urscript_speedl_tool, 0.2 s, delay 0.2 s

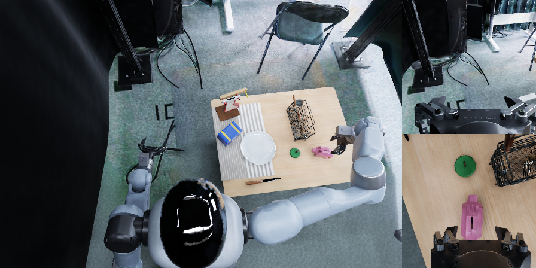R 705 1255 344, -1 100 1, 18 -1 98, 68. L -229 1275 392, 10 56 82, 99 1 -12, 103. Camera 1393, 1 95 31, 100 -1 0

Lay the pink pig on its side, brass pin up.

speedl(in_tool([-0.004, -0.003, 0.004, 0.01, 0.01, 0.06]), a=5) # right
rq_move(83) # right
speedl(in_tool([0.000, 0.000, 0.000, 0.00, 0.00, 0.00]), a=5) # left
rq_move(0) # left
